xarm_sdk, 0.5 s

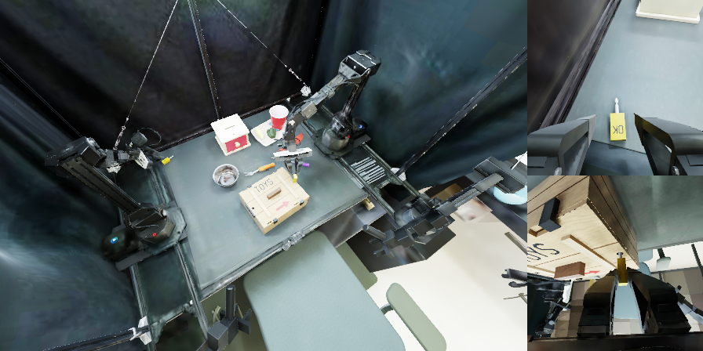R -123 -111 125, -57 20 -80, -34 -94 0, 11. L 340 363 58, 21 -72 -66, -97 -26 -3, 40. Camera -434 216 837, 45 -26 -85, -50 -87 0
right.set_servo_cartesian([-122.7, -111.4, 125.4, 179.8, 37.0, -19.7])
right.set_gripper_position(148)
left.set_servo_cartesian([339.6, 362.8, 58.3, -177.3, -48.8, -77.2])
left.set_gripper_position(538)

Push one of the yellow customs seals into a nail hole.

right.set_servo_cartesian([-120.9, -117.6, 110.6, 178.6, 36.1, -19.7])
right.set_gripper_position(0)
left.set_servo_cartesian([337.4, 361.8, 53.3, -180.1, -49.6, -74.6])
left.set_gripper_position(542)
